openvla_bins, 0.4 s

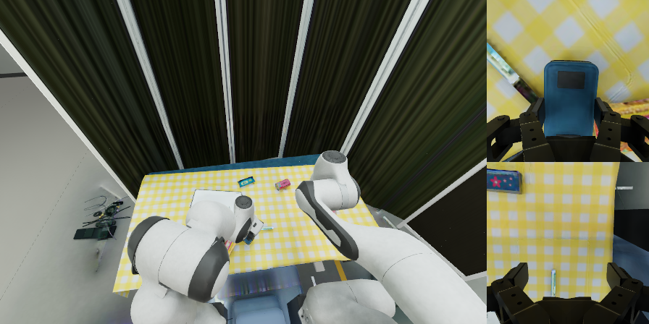R 293 199 843, 5 66 75, 9 74 -66, 85. L 7 375 1021, 2 66 75, -60 61 -52, 50. Camera 1071, -2 -66 -75

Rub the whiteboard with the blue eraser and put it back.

128 128 128 128 128 128 255 128 138 138 128 128 128 36
